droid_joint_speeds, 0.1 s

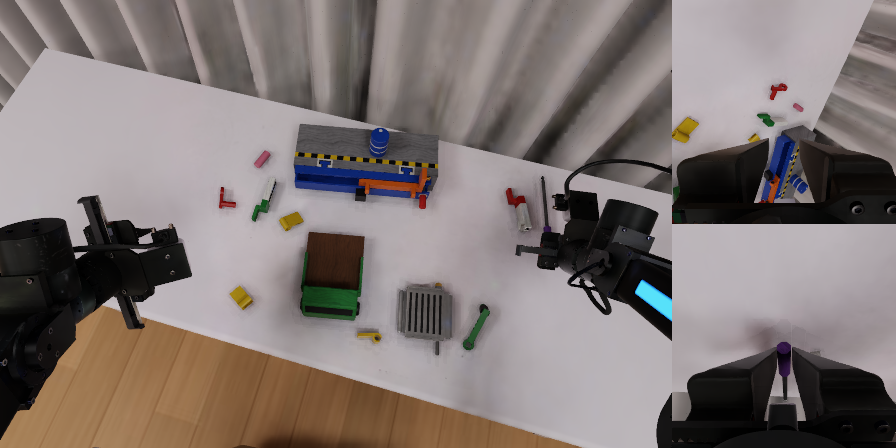R joints -11 128 74 -9 -6 -13, 481 -313 30, 46 3 -89, -7 100 0, 12. L joints 14 63 33 -16 13 83, 308 295 195, 70 -5 -71, 69 31 65, 26. Camera 149 6 763, 38 7 -92, 20 -98 0

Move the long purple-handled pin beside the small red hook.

[0.10, -0.09, 0.55, -0.78, -0.20, 0.08, 1.00, -0.22, 0.63, 0.23, 0.09, 0.90, 0.62, 0.70]
